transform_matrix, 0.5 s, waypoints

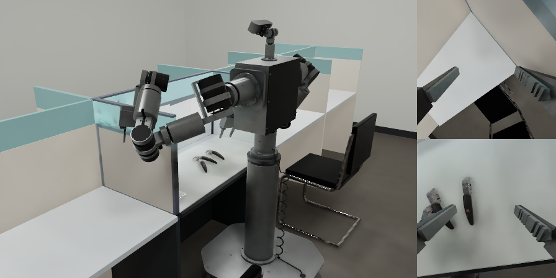R 442 -327 129, 37 1 -93, -26 -96 -12, 78. L 353 511 367, 30 -3 -95, -63 -76 -17, 78. Camera -761 1504 906, 55 -76 -34, -81 -59 0
right matrix: 0.894 -0.261 0.365 0.442 -0.286 -0.958 0.014 -0.327 0.346 -0.117 -0.931 0.129; gripper: 0.078
left matrix: 0.715 -0.629 0.304 0.353 -0.652 -0.758 -0.034 0.511 0.252 -0.174 -0.952 0.367; gripper: 0.078

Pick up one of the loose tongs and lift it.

right matrix: 0.847 -0.204 0.490 0.428 -0.180 -0.979 -0.097 -0.253 0.500 -0.006 -0.866 0.066
left matrix: 0.716 -0.628 0.305 0.353 -0.651 -0.758 -0.034 0.511 0.253 -0.174 -0.952 0.367
